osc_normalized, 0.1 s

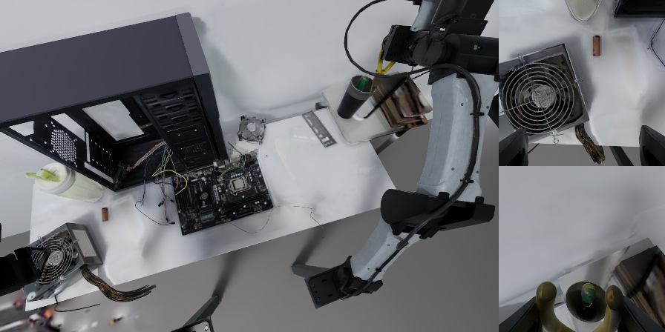R 485 -497 369, 73 -37 -58, -46 -89 -2, 52. L 299 434 251, 46 -1 -89, 0 -100 1, 74. Camera 149 -10 771, 35 -12 -93, -33 -95 0

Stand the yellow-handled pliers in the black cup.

[-0.002, 0.000, 0.002, 0.000, 0.000, 0.000, 0.23, 0.000, 0.000, 0.000, 0.000, 0.000, 0.000, -0.51]
